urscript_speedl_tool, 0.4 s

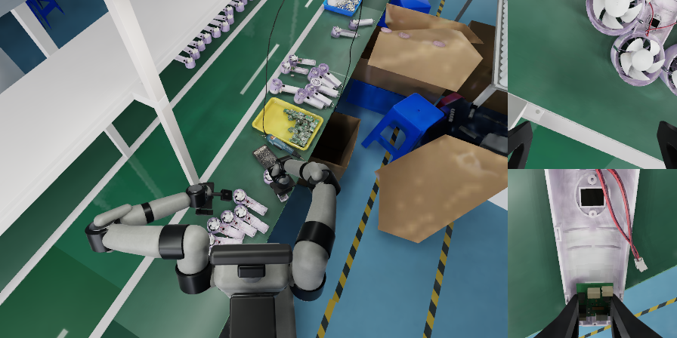R 129 1206 539, 6 99 -9, 89 -1 46, 21. L -201 1092 442, -1 100 3, 3 3 -100, 89. Camera 1245, 0 87 49, 100 0 0

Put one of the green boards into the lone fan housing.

speedl(in_tool([0.001, -0.005, 0.000, 0.01, 0.01, 0.01]), a=5) # right
rq_move(207) # right
speedl(in_tool([0.000, 0.000, 0.000, 0.00, 0.00, 0.00]), a=5) # left
rq_move(2) # left
